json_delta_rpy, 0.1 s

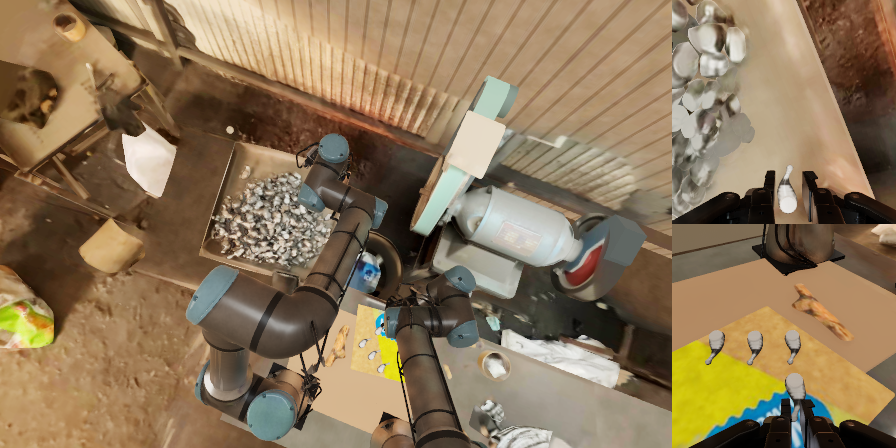R 310 -30 24, -58 34 -74, 51 86 0, 11. L 656 289 32, 0 0 -100, 95 -32 0, 26. Camera 301 143 1234, 20 7 -98, 38 -92 1

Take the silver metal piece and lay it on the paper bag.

{"right": {"position": {"x": 0.0, "y": -0.5, "z": 1.0}, "grip": 0.38}, "left": {"position": {"x": -0.1, "y": 0.7, "z": -3.1}}}
